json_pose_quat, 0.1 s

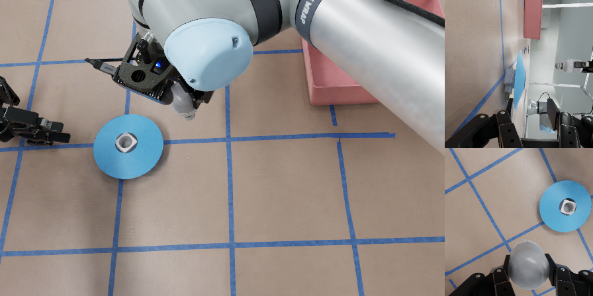R 534 69 221, 1 1 -100, 46 89 1, 50. L 551 355 70, -14 -98 -12, -1 -12 99, 50. Camera 179 -15 798, 40 3 -91, -2 -100 -4
{"right": {"position": [0.534, 0.069, 0.221], "rotation": [0.004, 0.235, 0.972, 0.006], "gripper": 0.050}, "left": {"position": [0.551, 0.355, 0.070], "rotation": [0.662, 0.747, -0.050, -0.047], "gripper": 0.050}}

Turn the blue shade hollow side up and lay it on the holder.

{"right": {"position": [0.535, 0.070, 0.221], "rotation": [0.004, 0.236, 0.972, 0.006], "gripper": 0.009}, "left": {"position": [0.550, 0.345, 0.067], "rotation": [0.646, 0.760, -0.052, -0.046]}}
